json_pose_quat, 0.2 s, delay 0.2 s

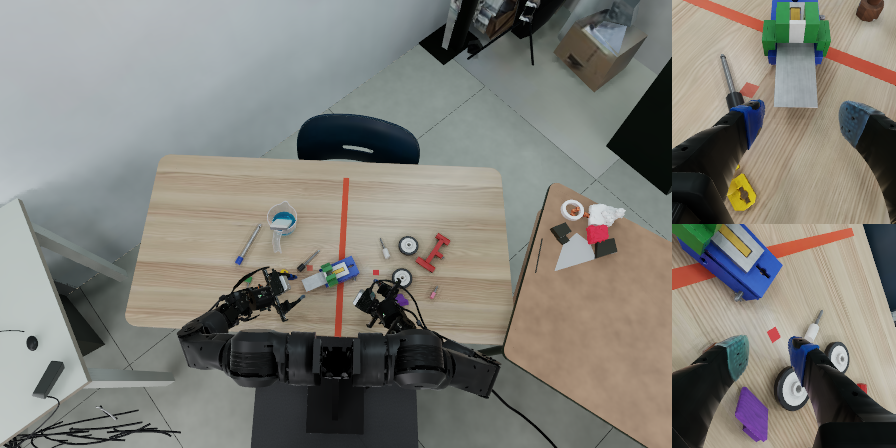R 216 -100 106, 72 32 -62, 68 -47 56, 28. L 219 122 67, 37 -78 -50, -91 -42 -2, 54. Camera -41 -6 1324, 35 1 -94, 2 -100 -1
{"right": {"position": [0.216, -0.100, 0.106], "rotation": [0.082, 0.741, 0.508, 0.430], "gripper": 0.028}, "left": {"position": [0.219, 0.122, 0.067], "rotation": [0.265, 0.727, -0.469, 0.427], "gripper": 0.054}}

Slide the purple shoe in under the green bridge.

{"right": {"position": [0.191, -0.138, 0.091], "rotation": [0.109, 0.662, 0.635, 0.384], "gripper": 0.027}, "left": {"gripper": 0.055}}
